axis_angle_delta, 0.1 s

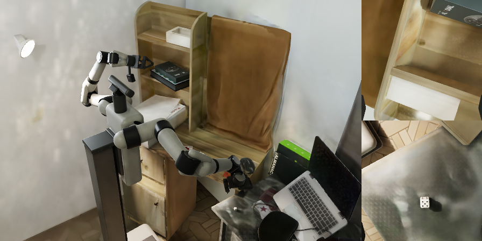R 381 -407 60, 10 20 -97, 89 -46 0, 89. L 276 243 543, 92 -1 -39, -11 95 -29, 89. Camera -560 -1251 1335, 48 67 -56, 82 -58 0

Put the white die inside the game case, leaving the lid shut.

right position: -1.0 -1.3 -0.5; rotation: -0.68 0.47 -0.56 2.5
